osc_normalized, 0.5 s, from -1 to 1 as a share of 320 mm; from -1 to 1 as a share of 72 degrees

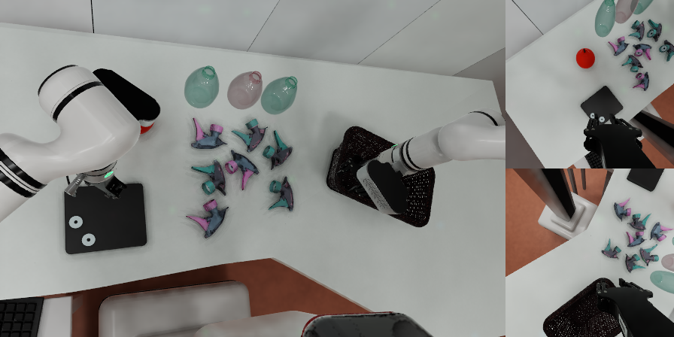R 313 -286 171, 2 -1 -100, 86 50 1, 40. L 311 231 177, 0 0 -100, -57 -82 0, 32. Camera 158 207 861, 24 -35 -91, -10 -94 34

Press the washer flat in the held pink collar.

[-0.035, -0.108, 0.008, 0.012, 0.010, 0.003, -0.31, 0.000, 0.000, 0.000, 0.000, 0.000, 0.000, -0.04]
